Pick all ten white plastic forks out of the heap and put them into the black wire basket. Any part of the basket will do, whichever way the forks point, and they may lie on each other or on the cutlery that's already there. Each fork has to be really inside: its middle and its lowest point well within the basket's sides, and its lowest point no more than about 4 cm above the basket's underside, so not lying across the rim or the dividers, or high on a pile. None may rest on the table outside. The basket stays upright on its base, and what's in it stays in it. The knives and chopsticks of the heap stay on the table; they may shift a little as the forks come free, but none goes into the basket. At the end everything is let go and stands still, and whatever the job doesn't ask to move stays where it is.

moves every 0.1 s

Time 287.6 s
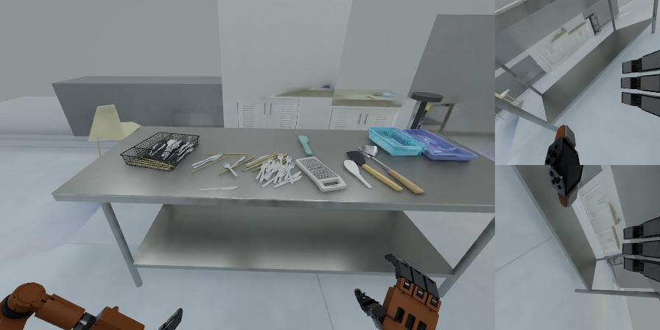C530 R609683356487580558401495486114e607643242 L404693345471526592596504528121e388641253 E500530

L495499501501500501500e497500500
L480497505503502504500e488498501
L462494509505504508500e477496503
L443488513508505512500e466493503
L429480516510507516500e457489502
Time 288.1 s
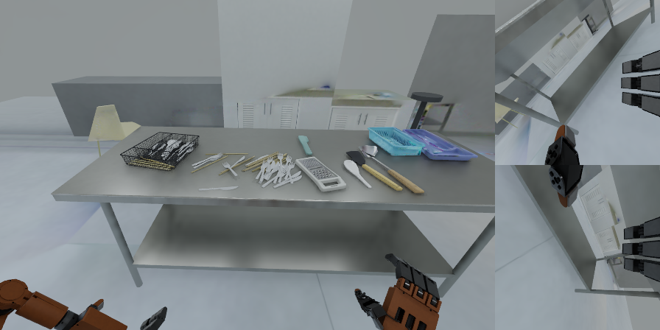C530 R609683356487580558401495486114e607643242 L390690348474515595596511524121e380639253 E500530

L418471518512509519500e450483503
L410460520513511522500e444477503
L407447520512514525500e440469505
L409435520512516527500e440462506
L413423520512518529500e441454506
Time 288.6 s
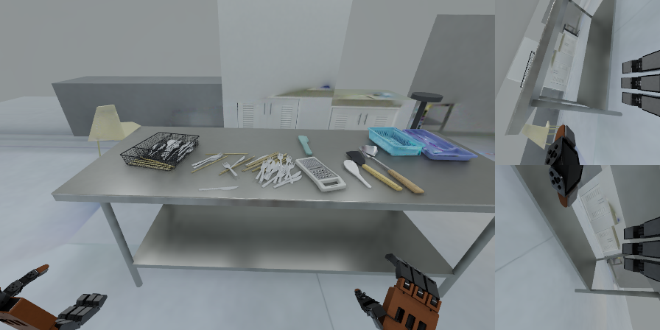C530 R609683356487580558401495486114e607643242 L341662360504482598586551506121e349623255 E500530

L421413519510519530500e444447507
L431406517508520531500e448441507
L444401515506520532500e455436507
L456399512504520532500e462434507
L468401510502520531500e470433507
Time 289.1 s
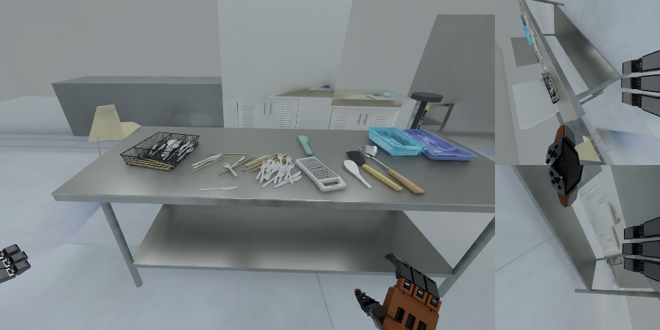C530 R609683356487580558401495486114e607643242 L311613368552486584543590488121e325592258 E500530

L479407508500518530500e477434507
L489414506499516528500e484438506
L496423504498514525500e490444505
L500435502498512522500e495452505
L504448502498510518500e499462505
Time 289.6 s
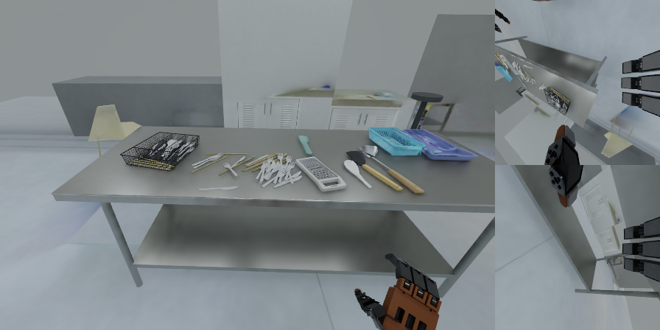C530 R609683356487580558401495486114e607643242 L308574371574518565494598480121e318564261 E500530

L502462500498506512500e500471502
L501477500499503507500e500482502
L500490499500501503500e500493500
L499496499
L499498499
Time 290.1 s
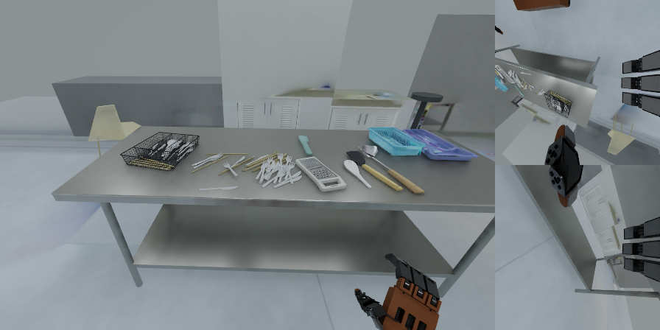C530 R609683356487580558401495486114e607643242 L309566371575525561484597480121e318558262 E500530

L499498499
L498498499
L498497500
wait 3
B503498495
B505496489
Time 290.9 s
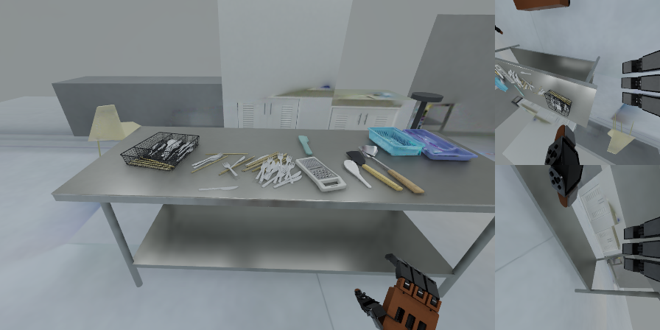C530 R610683356488580558401495486114e607643242 L309566372575525561484597480121e318557263 E500530

B508495485
B510493481
B510493479
B511492478
B510492477
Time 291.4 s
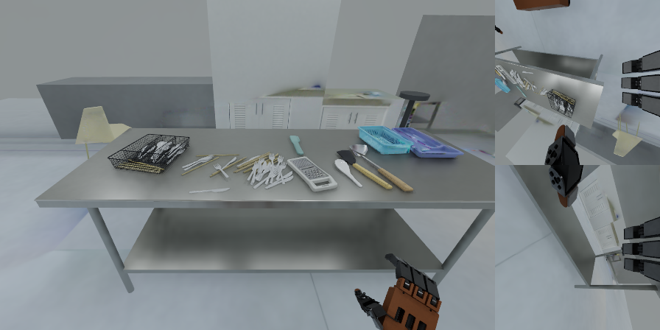C530 R608684354487580558401495485114e606644240 L307566367574525562484597480121e317558258 E500530

B511492477
B511492477
B511492477
B511492477
B511492477
